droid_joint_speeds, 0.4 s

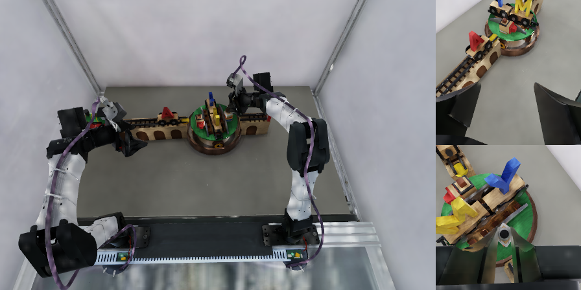R joints 12 113 91 -18 -41 -30, 486 -95 158, 41 78 -47, 88 -47 0, 18. L joints 12 60 57 -39 58 36, 282 230 253, 57 -74 -36, -79 -61 2, 84. Camera -184 -23 902, 54 -2 -84, -2 -100 2

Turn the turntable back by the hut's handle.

[0.12, -0.35, -0.53, 0.35, 0.41, 0.32, 0.94, 0.00, 0.00, 0.00, 0.00, 0.00, 0.00, 0.00]
